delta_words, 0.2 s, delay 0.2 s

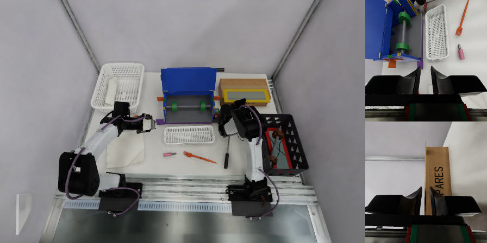R 344 876 642, 87 1 49, 0 100 -2, 22. L -146 823 466, 84 48 24, 2 41 -91, 26. Camera 960, 0 86 51, 100 0 0

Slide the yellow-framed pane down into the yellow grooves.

R up 2 tipaway 1 close 22 L right 0 tipaway 0 close 1
